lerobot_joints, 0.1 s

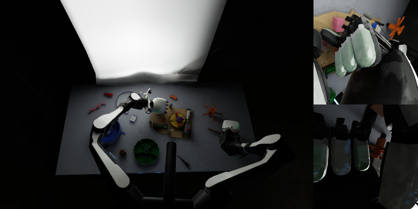R joints -64 -45 41 80 57 -103, 335 -351 28, 18 41 -90, -91 42 1, 16, tips 44 91 63, 48 52 71, 19 76 -1, 32 72 -13, 47 73 -29. L joints 28 -84 101 100 -51 14, 481 68 24, 0 1 -100, 0 -100 -1, 0, tips 16 -83 62, 20 -60 66, 9 -76 -4, 27 -74 -14, 44 -77 -30. Camera -31 42 1209, 42 2 -91, 5 -100 0
{"right_j1.pos": -64.4, "right_j2.pos": -44.7, "right_j3.pos": 41.2, "right_j4.pos": 79.7, "right_j5.pos": 57.3, "right_j6.pos": -103.1, "right_grip.pos": 17, "right_thumb_x.pos": 43.9, "right_thumb_y.pos": 90.7, "right_thumb_z.pos": 63.3, "right_index_x.pos": 47.8, "right_index_y.pos": 52.3, "right_index_z.pos": 71.2, "right_middle_x.pos": 19.3, "right_middle_y.pos": 75.9, "right_middle_z.pos": -1.1, "right_ring_x.pos": 32.1, "right_ring_y.pos": 72.2, "right_ring_z.pos": -12.9, "right_little_x.pos": 46.6, "right_little_y.pos": 72.7, "right_little_z.pos": -28.6, "left_j1.pos": 27.6, "left_j2.pos": -83.6, "left_j3.pos": 101.1, "left_j4.pos": 100.1, "left_j5.pos": -51.0, "left_j6.pos": 13.9, "left_grip.pos": 0, "left_thumb_x.pos": 16.4, "left_thumb_y.pos": -82.9, "left_thumb_z.pos": 61.6, "left_index_x.pos": 19.9, "left_index_y.pos": -60.5, "left_index_z.pos": 66.4, "left_middle_x.pos": 9.0, "left_middle_y.pos": -75.9, "left_middle_z.pos": -4.3, "left_ring_x.pos": 27.1, "left_ring_y.pos": -74.1, "left_ring_z.pos": -14.2, "left_little_x.pos": 44.4, "left_little_y.pos": -77.1, "left_little_z.pos": -29.7}

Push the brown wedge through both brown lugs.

{"right_j1.pos": -62.1, "right_j2.pos": -43.0, "right_j3.pos": 33.0, "right_j4.pos": 72.6, "right_j5.pos": 58.0, "right_j6.pos": -107.0, "right_grip.pos": 0, "right_thumb_x.pos": 43.9, "right_thumb_y.pos": 90.9, "right_thumb_z.pos": 63.4, "right_index_x.pos": 47.9, "right_index_y.pos": 52.3, "right_index_z.pos": 71.2, "right_middle_x.pos": 19.3, "right_middle_y.pos": 75.9, "right_middle_z.pos": -1.1, "right_ring_x.pos": 32.1, "right_ring_y.pos": 72.2, "right_ring_z.pos": -12.9, "right_little_x.pos": 46.6, "right_little_y.pos": 72.7, "right_little_z.pos": -28.6, "left_j1.pos": 27.6, "left_j2.pos": -83.6, "left_j3.pos": 101.1, "left_j4.pos": 100.1, "left_j5.pos": -51.0, "left_j6.pos": 13.9, "left_grip.pos": 0, "left_thumb_x.pos": 16.4, "left_thumb_y.pos": -82.9, "left_thumb_z.pos": 61.6, "left_index_x.pos": 19.9, "left_index_y.pos": -60.4, "left_index_z.pos": 66.4, "left_middle_x.pos": 9.0, "left_middle_y.pos": -75.9, "left_middle_z.pos": -4.3, "left_ring_x.pos": 27.1, "left_ring_y.pos": -74.1, "left_ring_z.pos": -14.2, "left_little_x.pos": 44.4, "left_little_y.pos": -77.1, "left_little_z.pos": -29.6}
